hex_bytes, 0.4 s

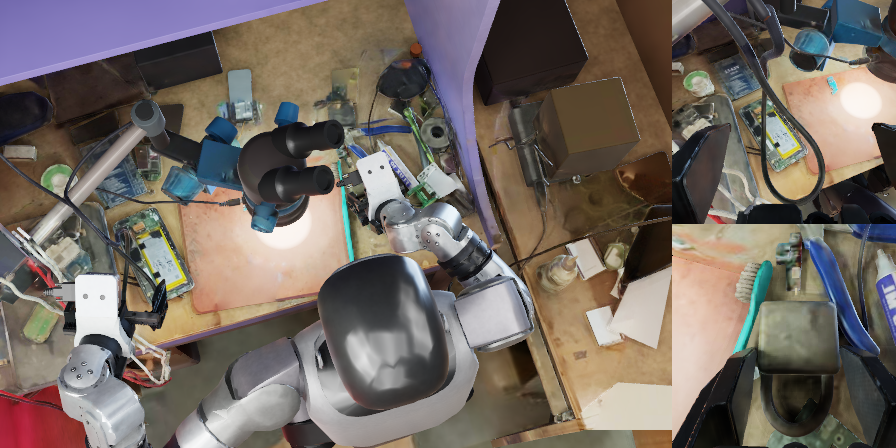R 48 1267 407, -30 76 58, 91 4 41, 47. L -261 1023 207, 9 59 80, 99 -1 -10, 81. Camera 1288, 0 96 27, 100 0 0

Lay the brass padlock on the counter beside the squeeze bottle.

8A98067467E480D7F0F5C800800800800800800000
